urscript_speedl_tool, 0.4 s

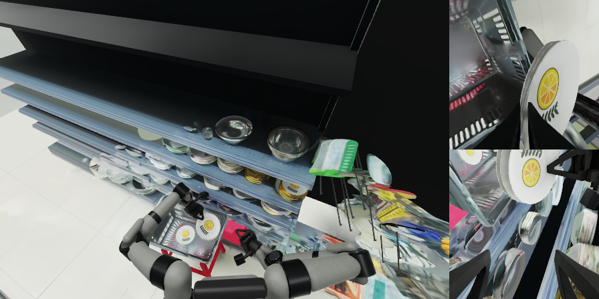R 43 1014 385, -63 43 65, -28 -90 33, 60. L -155 1049 496, 43 87 -22, 66 -47 -59, 6. Camera 996, -2 72 69, 100 3 0

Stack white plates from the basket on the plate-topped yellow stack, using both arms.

speedl(in_tool([0.023, 0.014, 0.014, -0.27, 0.11, -0.18]), a=5) # right
rq_move(82) # right
speedl(in_tool([0.090, 0.109, -0.005, -0.31, -0.15, 0.20]), a=5) # left
rq_move(255) # left
